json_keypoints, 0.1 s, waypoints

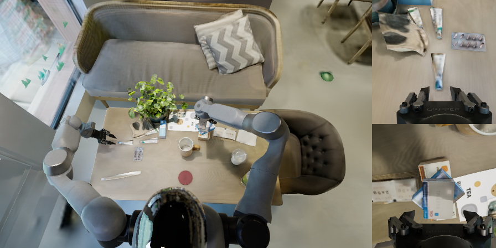R 596 -120 143, 26 -8 -96, 27 96 -1, 89. L 490 465 50, 4 -53 -85, -100 -9 1, 40. Camera 12 -33 1296, 44 3 -90, 3 -100 -2
{"right": {"points": [564.5, -111.0, 258.0, 581.2, -173.2, 143.0, 610.4, -67.7, 142.2]}, "left": {"points": [485.1, 529.1, 151.4, 460.2, 462.8, 50.1, 519.7, 467.9, 49.7]}}

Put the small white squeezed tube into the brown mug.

{"right": {"points": [564.6, -111.3, 257.3, 580.7, -174.0, 142.2, 610.8, -67.9, 141.5]}, "left": {"points": [485.9, 522.7, 135.8, 461.4, 456.5, 34.4, 520.0, 461.6, 34.0]}}
